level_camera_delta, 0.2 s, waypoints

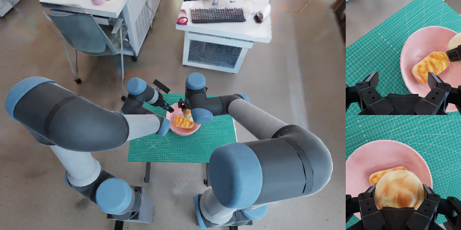R 114 857 516, 5 99 9, 92 -1 -40, 69. L -13 871 568, 45 87 22, 67 -16 -72, 85. Camera 1002, 2 86 51, 100 -2 0

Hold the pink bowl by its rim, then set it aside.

R461507462500478500460 L501499500500500500501
